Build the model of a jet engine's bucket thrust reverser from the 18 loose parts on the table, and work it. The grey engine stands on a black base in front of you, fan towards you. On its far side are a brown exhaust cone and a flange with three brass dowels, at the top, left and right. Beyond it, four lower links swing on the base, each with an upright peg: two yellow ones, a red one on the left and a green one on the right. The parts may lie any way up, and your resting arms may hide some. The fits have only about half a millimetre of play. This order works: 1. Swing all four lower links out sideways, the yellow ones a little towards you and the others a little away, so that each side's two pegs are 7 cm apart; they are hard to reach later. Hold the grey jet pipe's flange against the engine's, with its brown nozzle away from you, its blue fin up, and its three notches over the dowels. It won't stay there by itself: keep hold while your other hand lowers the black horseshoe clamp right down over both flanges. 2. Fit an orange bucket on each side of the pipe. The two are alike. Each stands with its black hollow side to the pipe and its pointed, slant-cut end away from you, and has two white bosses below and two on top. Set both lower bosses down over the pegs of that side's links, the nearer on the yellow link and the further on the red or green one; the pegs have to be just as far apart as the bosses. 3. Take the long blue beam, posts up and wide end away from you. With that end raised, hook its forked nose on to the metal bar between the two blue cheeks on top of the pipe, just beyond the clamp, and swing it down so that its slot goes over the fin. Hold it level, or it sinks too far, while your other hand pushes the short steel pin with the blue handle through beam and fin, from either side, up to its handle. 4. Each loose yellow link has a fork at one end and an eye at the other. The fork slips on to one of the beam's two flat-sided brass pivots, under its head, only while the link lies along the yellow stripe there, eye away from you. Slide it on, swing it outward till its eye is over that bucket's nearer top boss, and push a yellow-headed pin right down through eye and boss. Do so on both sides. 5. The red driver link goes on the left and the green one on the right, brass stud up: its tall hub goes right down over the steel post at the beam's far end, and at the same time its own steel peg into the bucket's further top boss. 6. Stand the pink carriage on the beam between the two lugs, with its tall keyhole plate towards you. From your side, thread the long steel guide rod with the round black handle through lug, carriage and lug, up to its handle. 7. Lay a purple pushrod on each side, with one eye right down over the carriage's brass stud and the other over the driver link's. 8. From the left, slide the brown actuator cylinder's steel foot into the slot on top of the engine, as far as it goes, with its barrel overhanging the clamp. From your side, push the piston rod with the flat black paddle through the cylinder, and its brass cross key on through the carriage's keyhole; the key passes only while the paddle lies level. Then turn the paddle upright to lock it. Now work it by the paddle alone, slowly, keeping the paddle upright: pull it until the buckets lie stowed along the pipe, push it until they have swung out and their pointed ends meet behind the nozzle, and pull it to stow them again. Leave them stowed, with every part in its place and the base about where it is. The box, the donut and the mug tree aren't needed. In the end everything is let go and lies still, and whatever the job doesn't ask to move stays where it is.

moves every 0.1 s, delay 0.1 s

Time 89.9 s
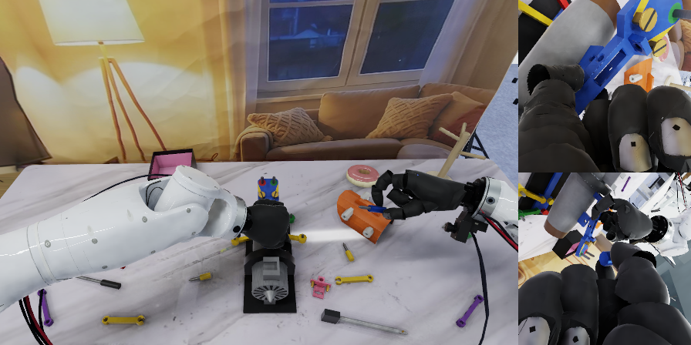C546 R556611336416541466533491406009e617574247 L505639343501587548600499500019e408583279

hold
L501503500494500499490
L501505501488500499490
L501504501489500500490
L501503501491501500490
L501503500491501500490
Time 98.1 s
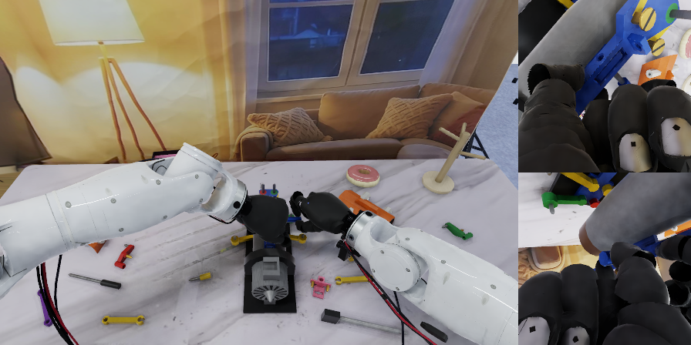C546 R520640352433573512502518402009e603593253 L506642344502597524600497500019e414576285

R493500499
R496501500
R498501500
hold
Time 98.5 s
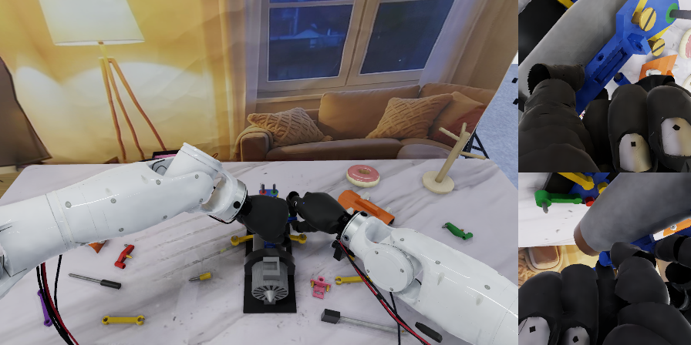C546 R518640352433573512502518402009e602594253 L506642344502597524600497500019e414576285

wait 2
L500500501500500500515
L500499501500500500515
L500499503500500500512
L500498505
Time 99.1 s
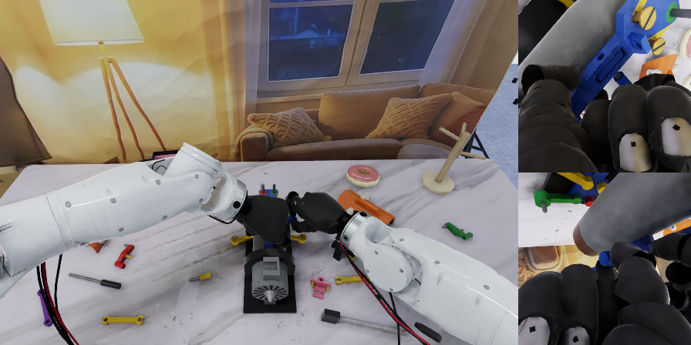C546 R517640352433573512502518402009e602594253 L506642343503597523600497500027e414575285

L499495503
L499493501e498489503
L499488500e496486503
L496486500
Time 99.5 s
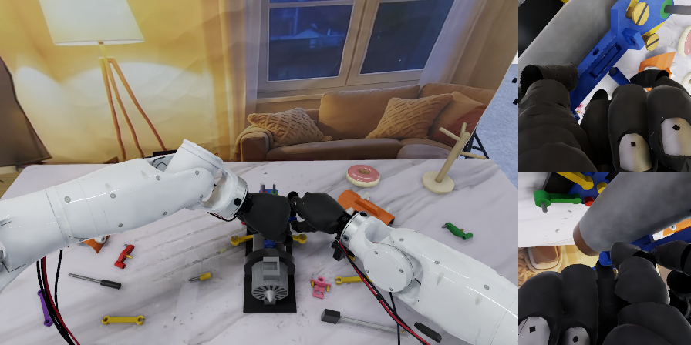C546 R517640352433573512502518402009e602594253 L506639343503597523600497500027e413573286

R498500500 L497486500
R497500500 L498488500
R496500499 L499489501
R496500499 L498491501e497489502
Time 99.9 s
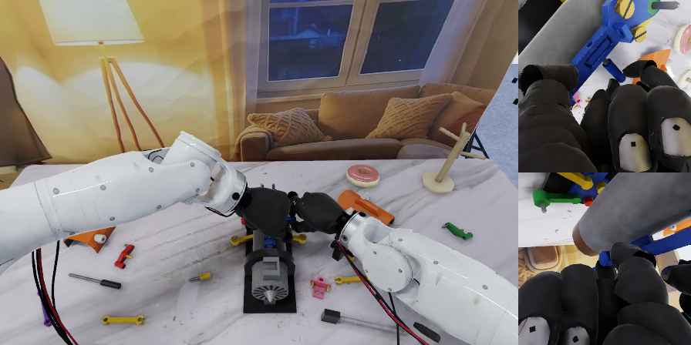C546 R517640352433573512501518402009e602594253 L506635342503597523600497500027e412571286

R496500499 L498491501e497487502
R497500499 L497494502
R495500499 L498497502
R493499499 L498500502
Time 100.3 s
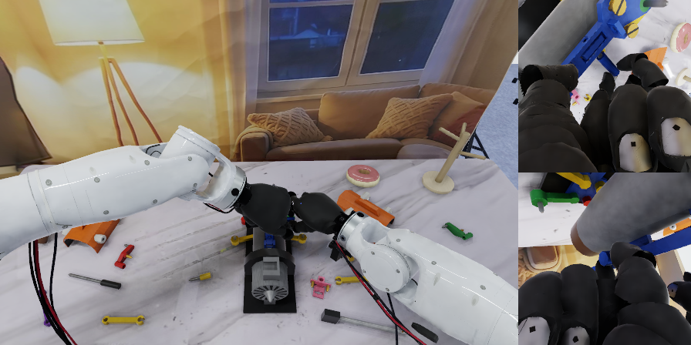C546 R516640352433573512501518402009e601595254 L506632342503597523600497500027e411568287

R494499499 L498500502
R497500499 L498500502e500494502
R498500499 L498500502e500494502
R498500499 L498500502
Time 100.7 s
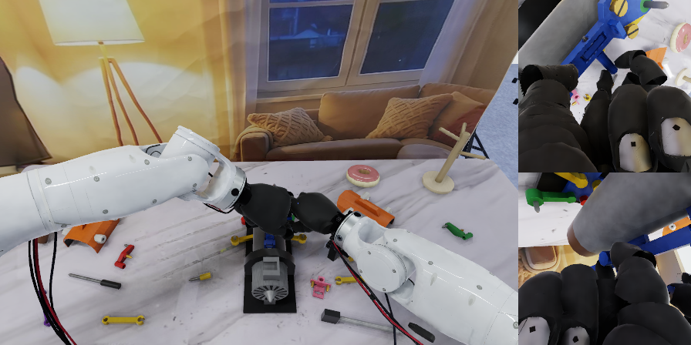C546 R515640352433573512501518402009e601595254 L506632342503597523600497500027e411567287

hold
hold
hold
hold
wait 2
